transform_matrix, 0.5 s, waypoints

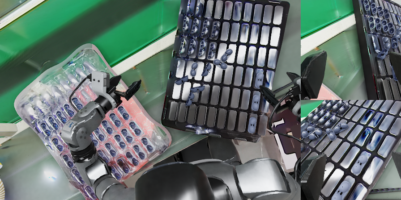R 184 -302 154, 84 22 -50, 13 -97 -19, 80. L 332 90 159, 51 -68 -53, -53 -73 43, 80. Camera 137 -50 864, 16 13 -98, -31 -94 -18
right matrix: 0.530 0.135 0.837 0.184 -0.093 -0.972 0.216 -0.302 0.843 -0.192 -0.502 0.154; gripper: 0.080
left matrix: 0.682 -0.527 0.507 0.332 -0.061 -0.732 -0.679 0.090 0.729 0.432 -0.531 0.159; gripper: 0.080

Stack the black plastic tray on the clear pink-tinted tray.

right matrix: 0.559 0.100 0.823 0.187 -0.109 -0.975 0.193 -0.304 0.822 -0.197 -0.534 0.147
left matrix: 0.709 -0.550 0.441 0.342 -0.065 -0.674 -0.736 0.054 0.702 0.493 -0.514 0.161
